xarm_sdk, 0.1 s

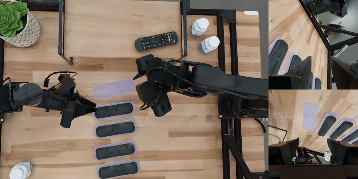R 57 -77 140, -8 56 -83, -93 -34 -14, 66. L -4 75 155, -18 -95 -25, -49 -14 86, 24. Camera -1 3 851, 8 -9 -99, -1 -100 9
right.set_servo_cartesian([56.7, -77.3, 140.4, -170.0, 33.0, -64.4])
right.set_gripper_position(708)
left.set_servo_cartesian([-3.9, 75.2, 154.7, 106.3, -26.2, -17.9])
left.set_gripper_position(251)

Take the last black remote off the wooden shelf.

right.set_servo_cartesian([67.7, -88.1, 156.1, -168.8, 32.8, -62.2])
right.set_gripper_position(716)
left.set_servo_cartesian([-1.1, 71.1, 167.6, 99.8, -18.2, -14.5])
left.set_gripper_position(691)
